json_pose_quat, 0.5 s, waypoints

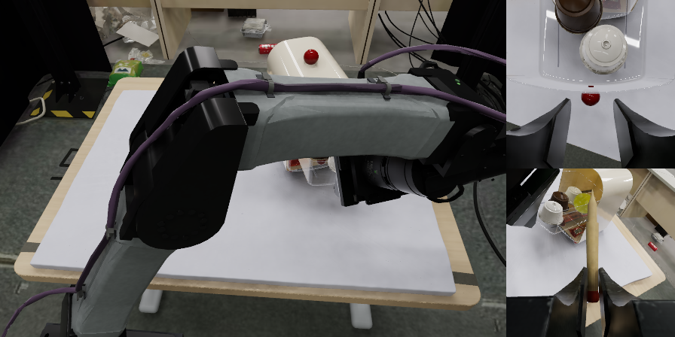R 257 -227 196, 51 86 1, 79 -47 39, 11. L 243 -42 124, 68 26 -68, 33 -94 -3, 46. Camera -116 73 557, 66 7 -75, 8 -100 -3
{"right": {"position": [0.257, -0.227, 0.196], "rotation": [0.221, -0.529, -0.464, -0.675], "gripper": 0.011}, "left": {"position": [0.243, -0.042, 0.124], "rotation": [0.081, -0.906, -0.147, -0.389], "gripper": 0.046}}

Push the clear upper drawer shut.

{"right": {"position": [0.257, -0.227, 0.195], "rotation": [0.222, -0.530, -0.463, -0.675], "gripper": 0.000}, "left": {"position": [0.312, -0.019, 0.136], "rotation": [0.064, -0.902, -0.151, -0.399], "gripper": 0.045}}
